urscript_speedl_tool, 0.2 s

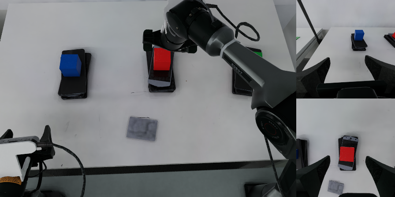R 55 591 411, -11 94 33, 99 11 3, 94. L -295 621 172, -8 41 91, 99 -3 10, 94. Camera 728, 1 92 40, 100 -1 0

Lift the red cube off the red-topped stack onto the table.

speedl(in_tool([0.022, -0.019, 0.025, -0.02, -0.02, 0.05]), a=5) # right
rq_move(0) # right
speedl(in_tool([0.000, 0.000, 0.000, 0.00, 0.00, 0.00]), a=5) # left
rq_move(0) # left
